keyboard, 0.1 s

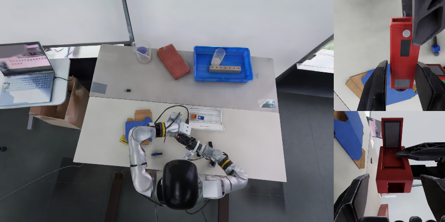R 70 969 190, -87 -3 49, 9 -99 10, 57. L 30 952 209, -9 99 -9, -23 -11 -97, 26. Camera 1084, 1 95 32, 100 -1 0

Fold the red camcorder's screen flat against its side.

R> a3 w1 L> x26
